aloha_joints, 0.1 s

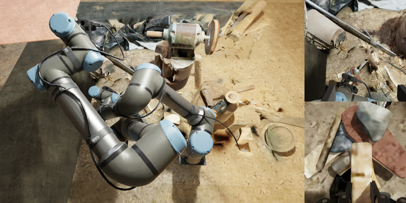R joints -17 -144 -87 -39 77 95, 383 361 39, 23 -9 -97, -37 -93 0, 27. L joints -47 -55 -110 -86 72 41, 379 296 597, 46 -3 -89, -3 -100 1, 88. Camera -197 4 1206, 47 1 -88, 3 -100 1
[-0.818, -0.958, -1.913, -1.501, 1.257, 0.717, 1.00, -0.291, -2.507, -1.525, -0.685, 1.347, 1.657, 0.31]

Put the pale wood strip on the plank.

[-0.818, -0.958, -1.913, -1.501, 1.257, 0.717, 1.00, -0.291, -2.454, -1.535, -0.728, 1.347, 1.656, 0.00]
